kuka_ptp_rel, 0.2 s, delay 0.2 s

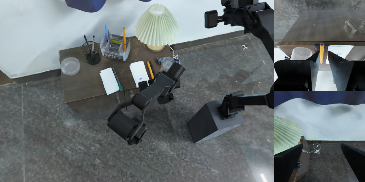R joints 0 70 75 -44 1 -1, 353 -232 284, 77 -2 -64, 0 -100 2, 86. L joints -53 76 37 -31 -22 134, 214 61 46, 50 -2 -86, 4 100 -1, 18. Camera -165 266 900, 39 -11 -91, -26 -97 1

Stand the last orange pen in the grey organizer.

L: PTP_REL {A1 0.96, A2 2.52, A3 -0.50, A4 2.97, A5 -0.07, A6 0.66}
